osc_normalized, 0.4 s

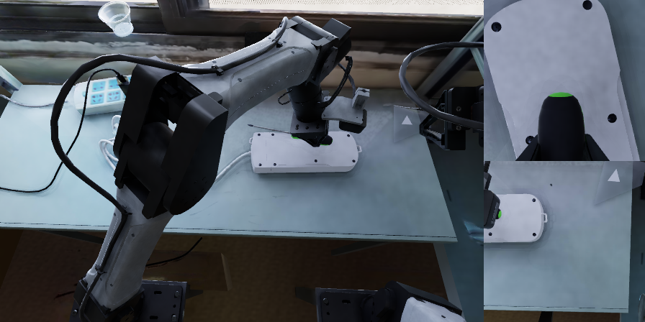R 248 -279 263, 42 1 -91, 3 -100 0, 98. L 340 -136 71, -12 -37 -92, -98 19 5, 24. Camera 55 6 554, 42 4 -91, 4 -100 -2

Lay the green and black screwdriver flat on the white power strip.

[0.000, 0.000, 0.000, 0.000, 0.000, 0.000, -1.00, -0.110, -0.119, -0.141, 0.008, 0.026, 0.066, 0.72]
